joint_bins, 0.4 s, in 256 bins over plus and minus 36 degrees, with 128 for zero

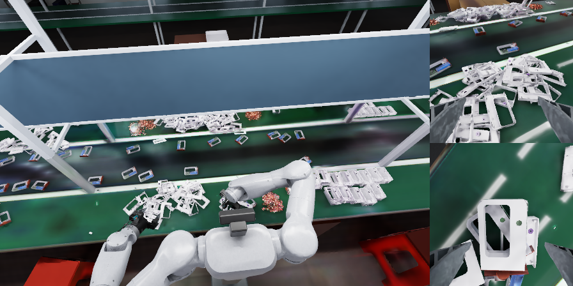R joints -3 -61 -30 -112 11 41 41, 317 -21 75, 16 11 -98, 75 64 20, 81. L joints 12 41 26 -119 -60 -5 -28, 258 397 195, 76 -33 -57, -40 -92 0, 83. Camera -124 74 1224, 62 -4 -78, -9 -100 -2

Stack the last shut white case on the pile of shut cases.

119 126 126 136 125 125 121 254 128 128 128 128 128 128 128 255
